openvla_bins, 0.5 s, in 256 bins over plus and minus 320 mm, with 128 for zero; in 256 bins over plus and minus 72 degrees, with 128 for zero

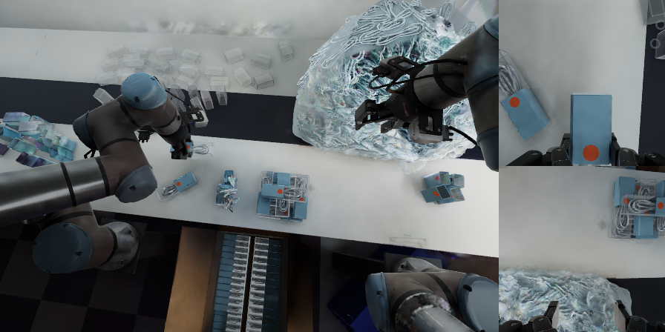R 302 -99 539, -7 19 98, -99 -13 -5, 62. L -205 -59 731, 5 31 95, 7 -95 31, 42. Camera 754, -6 -31 -95

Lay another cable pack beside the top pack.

128 128 128 128 128 128 182 157 121 105 128 129 128 83
